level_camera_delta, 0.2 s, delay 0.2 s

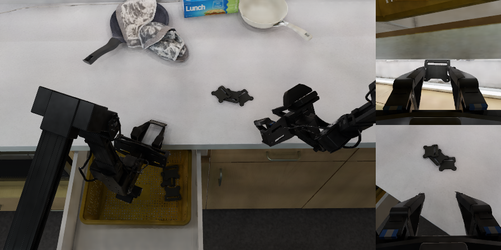R 195 778 472, -42 62 66, 84 -1 55, 58. L -107 819 467, 31 34 89, -93 -6 35, 40. Camera 845, -2 87 50, 100 2 0

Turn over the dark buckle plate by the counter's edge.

R500500500500500500501 L499514499499499498521
